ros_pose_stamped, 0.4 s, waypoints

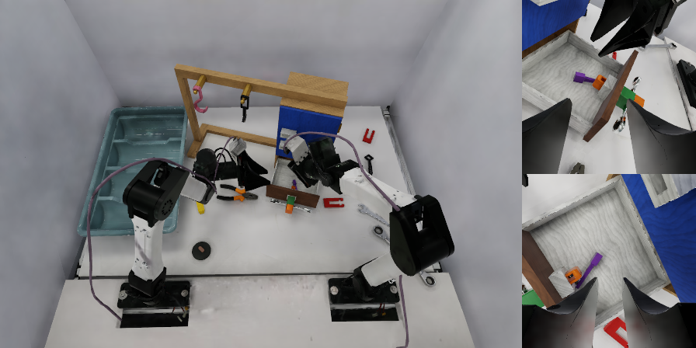R 349 -146 111, 57 38 -73, 70 -68 20, 25. L 340 -24 120, 12 -99 1, -91 -10 40, 59. Camera -167 10 942, 53 -2 -85, -2 -100 1
right_pose: {position: {x: 0.3492, y: -0.1461, z: 0.1108}, orientation: {x: -0.843, y: -0.394, z: -0.363, w: 0.053}}
right_gripper: {position: 0.0254}
left_pose: {position: {x: 0.3395, y: -0.0236, z: 0.1203}, orientation: {x: 0.611, y: -0.349, z: 0.422, w: 0.572}}
left_gripper: {position: 0.0594}

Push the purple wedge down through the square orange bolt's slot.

right_pose: {position: {x: 0.3482, y: -0.1371, z: 0.0895}, orientation: {x: -0.813, y: -0.472, z: -0.329, w: 0.089}}
right_gripper: {position: 0.0264}
left_pose: {position: {x: 0.3395, y: -0.0236, z: 0.1206}, orientation: {x: 0.610, y: -0.349, z: 0.423, w: 0.572}}
left_gripper: {position: 0.0604}
